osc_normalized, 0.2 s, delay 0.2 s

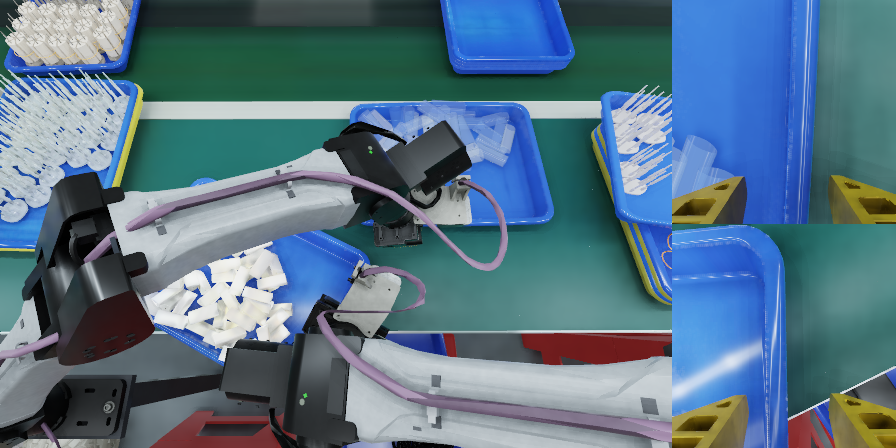R 115 -17 49, 45 -12 -88, -45 -88 -11, 41. L 272 -110 40, 20 -34 -92, -98 -5 -19, 41. Camera 57 1 565, 36 0 -93, 0 -100 0

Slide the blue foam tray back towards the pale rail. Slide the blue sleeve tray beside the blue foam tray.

[0.022, -0.165, 0.021, 0.097, -0.016, -0.016, 0.10, 0.002, 0.071, 0.009, 0.008, 0.091, 0.085, 0.11]
